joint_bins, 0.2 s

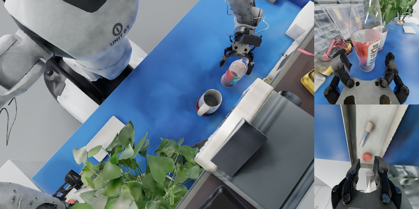R joints -118 24 75 -98 -74 -36 0, 272 -516 33, 0 0 -100, 99 13 0, 37. L joints 37 -35 6 -52 58 -36 72, 424 295 97, 42 -90 -7, -91 -42 -1, 102. Camera 432 -190 1050, -15 18 -97, 76 65 0

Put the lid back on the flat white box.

149 135 114 115 144 126 137 79 128 138 130 128 135 125 140 220
